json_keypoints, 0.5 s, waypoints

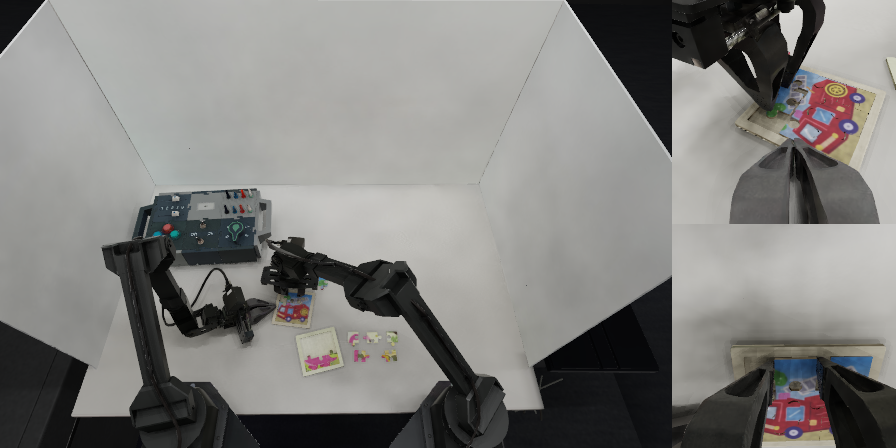R 336 94 17, -2 -1 -100, -13 -99 1, 27. L 298 150 13, 36 -85 -37, -92 -39 0, 0. Camera -109 -4 1018, 56 -2 -83, -2 -100 2
{"right": {"points": [338.1, 94.7, 136.9, 338.7, 116.8, 16.7, 332.7, 70.3, 17.2]}, "left": {"points": [254.2, 253.0, 57.8, 288.6, 146.5, 13.2, 307.1, 154.3, 13.3]}}

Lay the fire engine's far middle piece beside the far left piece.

{"right": {"points": [372.1, -2.4, 153.4, 372.0, 18.0, 33.5, 370.0, -21.6, 33.3]}, "left": {"points": [250.9, 251.7, 50.3, 284.0, 146.6, 1.8, 302.4, 154.4, 1.6]}}
